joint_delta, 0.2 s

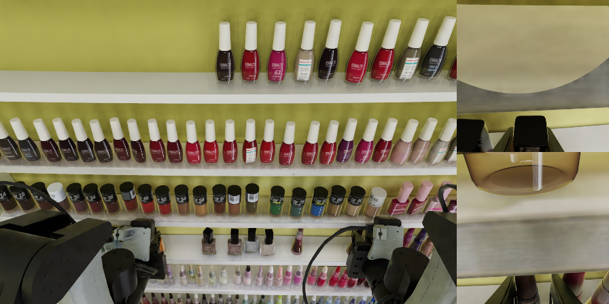R joints -7 140 42 84 -6 -1, 480 -291 -69, 97 -1 -24, -2 -100 -1, 26. L joints -12 144 45 86 -8 -2, 482 172 -84, 97 -6 -22, -6 -100 1, 20. Camera 66 -16 503, 77 3 -63, 2 -100 -1

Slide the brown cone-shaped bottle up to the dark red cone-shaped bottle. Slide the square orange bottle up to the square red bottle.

R495443422537494488499 L495492487506498504510
